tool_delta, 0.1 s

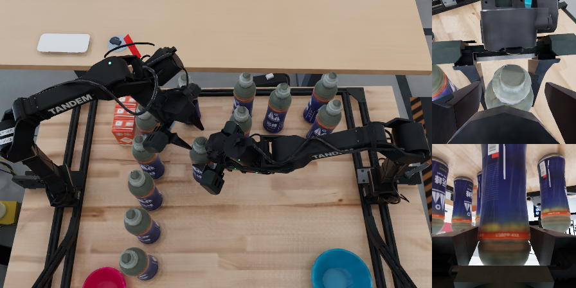R -49 827 354, -79 53 31, -37 -1 -93, 64. L -65 733 362, 63 70 -34, -47 -1 -88, 55. Camera 1018, -1 91 42, 100 1 0

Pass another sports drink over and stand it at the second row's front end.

R500500500500500500459 L499499512500500499499
